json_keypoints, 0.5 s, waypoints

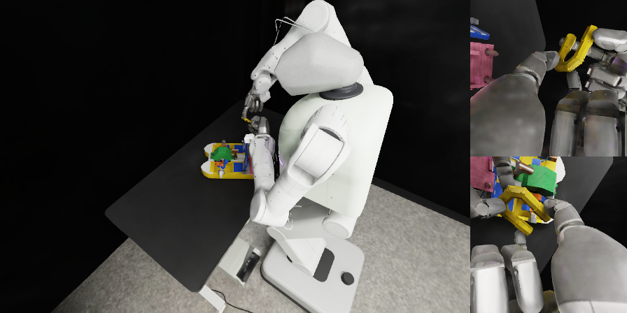R 421 -146 240, -14 69 -71, -21 68 70, 43, tips -50 -71 199, -49 -127 200, -24 -79 96, -4 -83 91, 16 -88 80. L 385 -144 225, 92 -33 -21, -11 -74 66, 22, tips -43 79 195, -43 109 195, -25 76 100, -5 79 94, 14 83 85. Camera -22 656 935, 36 -57 -74, -84 -54 0
{"right": {"points": [438.4, -228.8, 324.5, 428.0, -167.2, 217.3, 414.4, -124.4, 261.9], "thumb": [-49.6, -70.7, 199.0], "index": [-48.7, -127.0, 200.3], "middle": [-23.9, -78.6, 96.1], "ring": [-4.4, -82.7, 90.5], "little": [16.4, -88.1, 79.7]}, "left": {"points": [274.2, -105.3, 249.9, 382.6, -159.8, 238.5, 387.2, -129.0, 210.9], "thumb": [-42.5, 79.2, 195.3], "index": [-42.6, 108.7, 195.4], "middle": [-24.9, 76.5, 99.5], "ring": [-4.7, 78.7, 94.2], "little": [14.1, 82.5, 84.6]}}

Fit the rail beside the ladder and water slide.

{"right": {"points": [438.2, -228.6, 324.5, 426.3, -162.0, 222.5, 415.8, -129.0, 256.9], "thumb": [-49.9, -70.2, 199.1], "ring": [-4.3, -82.5, 90.7], "little": [16.3, -88.2, 79.6]}, "left": {"points": [274.4, -105.0, 249.2, 384.0, -151.7, 231.1, 386.2, -137.0, 217.8], "thumb": [-39.4, 85.3, 192.1], "index": [-40.2, 100.9, 191.8], "ring": [-4.8, 78.7, 94.1]}}
